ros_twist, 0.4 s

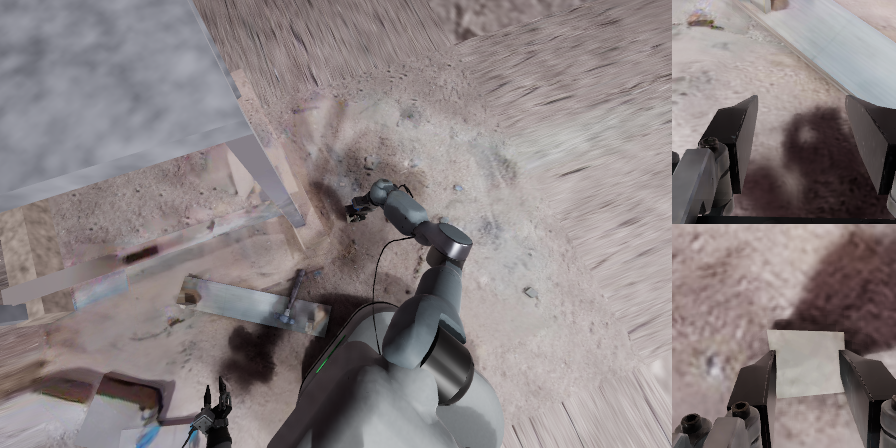R 328 -478 15, 22 32 -92, 82 -57 0, 32. L 290 331 232, 77 -22 -59, -25 -97 2, 47. Camera 181 -208 1170, 15 -17 -97, -77 -64 -1

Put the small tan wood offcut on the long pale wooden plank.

right_twist: {linear: {x: 0.000, y: 0.002, z: 0.038}, angular: {x: 0.01, y: 0.00, z: -0.01}}
right_gripper: {position: 0.000}
left_twist: {linear: {x: 0.000, y: 0.000, z: 0.000}, angular: {x: 0.00, y: 0.00, z: 0.00}}
left_gripper: {position: 0.046}
